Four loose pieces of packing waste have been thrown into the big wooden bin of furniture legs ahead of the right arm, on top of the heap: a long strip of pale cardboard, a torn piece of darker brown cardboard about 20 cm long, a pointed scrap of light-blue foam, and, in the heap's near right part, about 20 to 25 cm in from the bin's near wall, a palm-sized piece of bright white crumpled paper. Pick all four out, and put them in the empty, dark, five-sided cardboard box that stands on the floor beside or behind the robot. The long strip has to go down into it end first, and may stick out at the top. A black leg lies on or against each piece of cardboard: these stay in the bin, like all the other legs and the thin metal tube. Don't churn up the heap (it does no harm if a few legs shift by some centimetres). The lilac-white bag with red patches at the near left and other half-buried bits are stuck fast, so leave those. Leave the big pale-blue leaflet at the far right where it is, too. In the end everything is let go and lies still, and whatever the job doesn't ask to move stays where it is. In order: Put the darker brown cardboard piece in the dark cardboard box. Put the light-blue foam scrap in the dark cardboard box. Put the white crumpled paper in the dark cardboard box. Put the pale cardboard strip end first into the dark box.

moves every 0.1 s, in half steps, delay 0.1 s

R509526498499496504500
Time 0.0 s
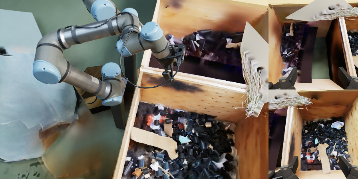C563 R552722384546588489475501403088 L590723528546588489476500403087

R516554494498492508500
R530600490498486514500
R537624487499482518500
R544648485498480520500
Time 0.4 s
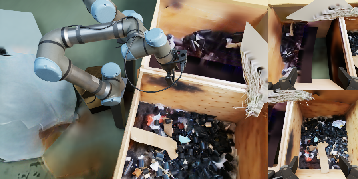C563 R556734383542590491481499402088 L590723528546588489476500403087

R542652483498478520500
R540656482498478520500
R538656482498476520500
R538656484499476518500
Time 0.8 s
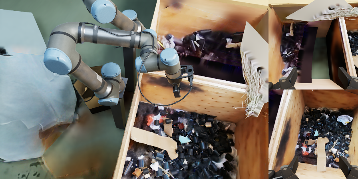C563 R564761380531595495495497400088 L590723528546588489476500403087

R536656483499476518500
R534656482500476516500
R532658482500476516500
R530658481500474516500
